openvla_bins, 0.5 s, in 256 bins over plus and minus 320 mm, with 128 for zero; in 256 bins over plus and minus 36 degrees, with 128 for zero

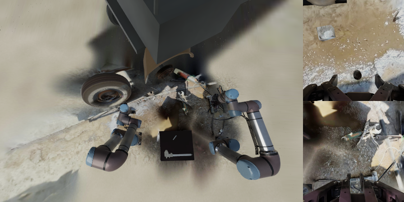R 569 19 1205, -1 23 97, 8 -97 23, 24. L -245 130 1451, 0 22 98, -99 -12 3, 88. Camera 1480, 0 -23 -97

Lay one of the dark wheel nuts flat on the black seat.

128 128 128 128 128 128 70 128 128 128 128 128 128 242
